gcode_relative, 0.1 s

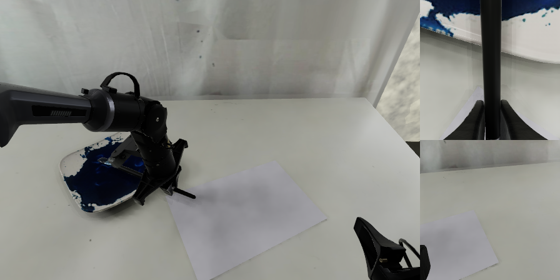R 178 -280 165, 96 10 -28, 8 -99 -9, 100. L 363 73 32, 11 -6 -99, 86 -49 12, 10. Camera -5 -36 486, 76 2 -65, 0 -100 -4

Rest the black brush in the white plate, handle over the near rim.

T2 G91 G1 X-0.4 Y0.1 Z1.8 A-0.1 B0.0 C-0.2 S0.0
